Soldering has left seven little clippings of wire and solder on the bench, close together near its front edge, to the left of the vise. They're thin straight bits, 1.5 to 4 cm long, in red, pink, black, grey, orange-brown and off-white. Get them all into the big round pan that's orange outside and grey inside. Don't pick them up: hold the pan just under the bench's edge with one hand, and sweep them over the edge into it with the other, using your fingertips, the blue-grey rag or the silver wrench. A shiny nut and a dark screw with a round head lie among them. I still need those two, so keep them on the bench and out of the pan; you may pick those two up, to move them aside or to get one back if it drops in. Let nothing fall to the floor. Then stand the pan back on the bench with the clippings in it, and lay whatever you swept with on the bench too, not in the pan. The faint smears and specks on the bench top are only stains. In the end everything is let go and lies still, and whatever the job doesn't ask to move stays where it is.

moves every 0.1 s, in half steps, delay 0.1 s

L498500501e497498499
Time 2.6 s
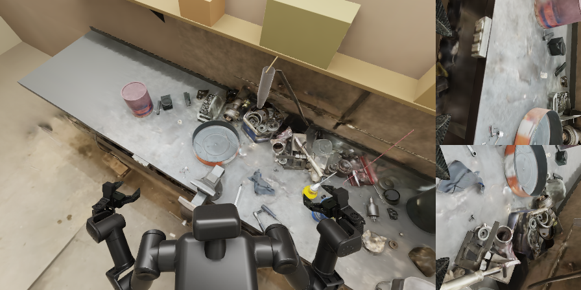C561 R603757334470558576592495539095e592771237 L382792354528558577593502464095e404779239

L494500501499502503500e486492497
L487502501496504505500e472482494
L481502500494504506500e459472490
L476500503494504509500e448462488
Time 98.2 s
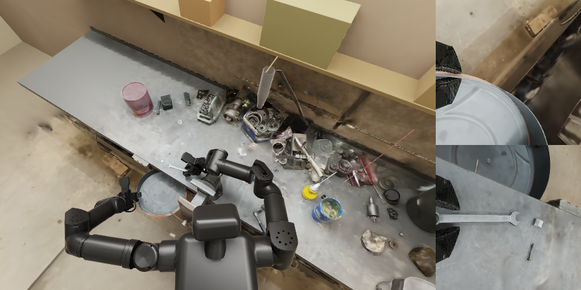C561 R442826385441578520532500595024e546743332 L366850355491590543598500521004e364722276

hold
R504480500
R510462496
R522430498
R535412495
R553404498
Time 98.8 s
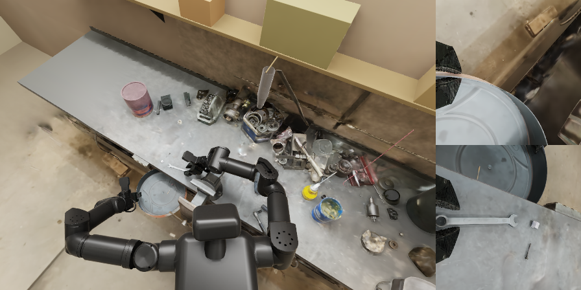C561 R445817382441578519532501595025e552740333 L366850355491590543598500521004e364722276

R567408494
R577414495
R577414492
R577414492
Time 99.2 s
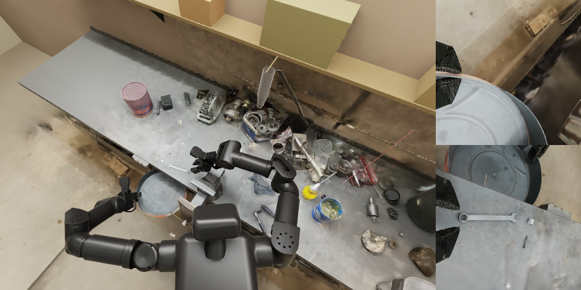C561 R459800379441578519532501595025e568733333 L366850355491590543598500521004e364722276

R577412495
R577414495
R577414492
R577414492
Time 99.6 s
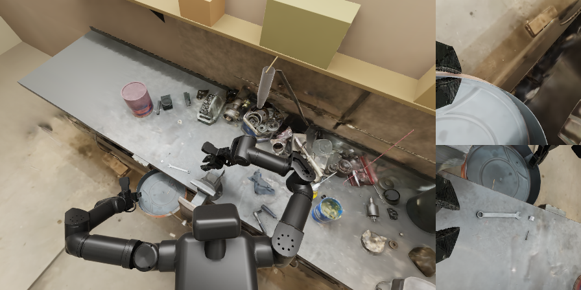C561 R475784376441578519532501595025e582724330 L366850355491590543598500521004e364722276

R577412492
R574416494
R571418493
R554438497
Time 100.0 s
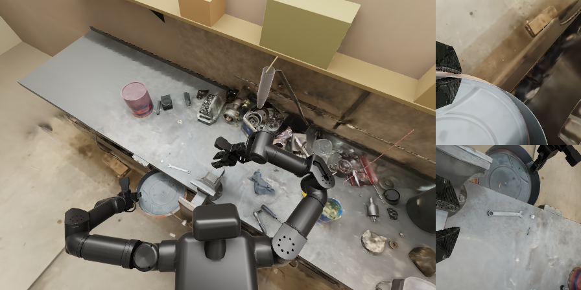C561 R490768373441578519532501595025e594716324 L366850355491590543598500521004e364722276

R538454500
R518478498
R506490501
hold
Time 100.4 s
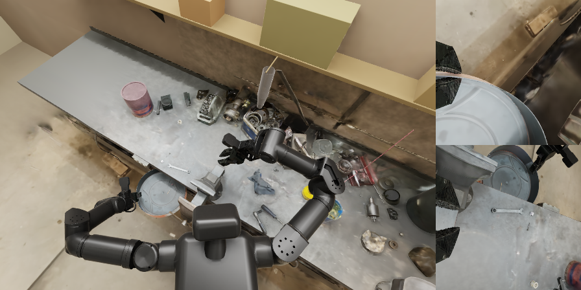C561 R497760373441578520532500595025e599712320 L366850355491590543598500521004e364722276

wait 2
L488500484
L477500470
L460502452
L456502445
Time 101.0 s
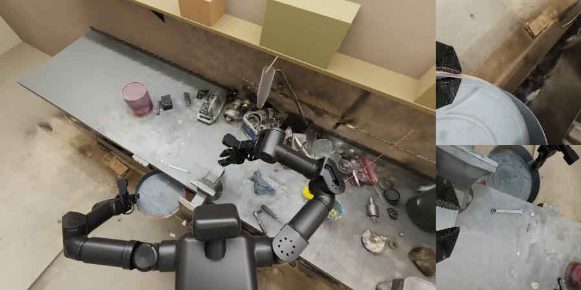C561 R497760373441578520532500595025e599712320 L363850351491590543598500521004e364722271

L454500444
L458470448
L460438452
L478404483
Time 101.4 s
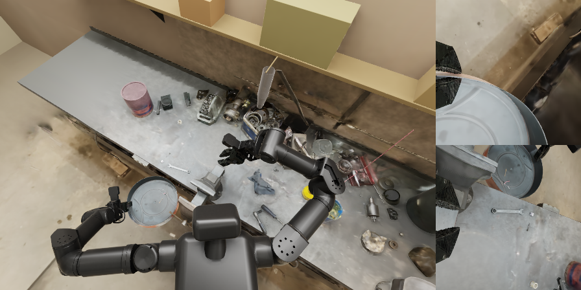C561 R497760373441578520532500595025e599712320 L354847338491591541598501520004e363723257

L495384508
L503374520507500500497
L500376514
L509386525
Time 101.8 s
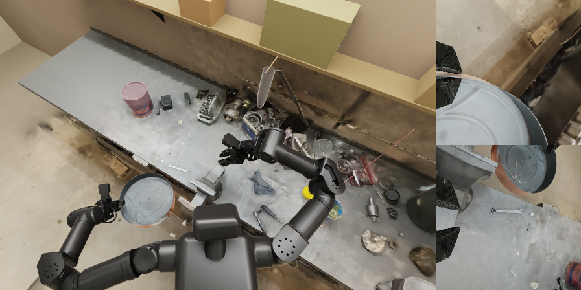C561 R497760373441578520532500595025e599712320 L352825337491590542598500521004e364723242

L519392542
L532428555
L537464564
L540484560
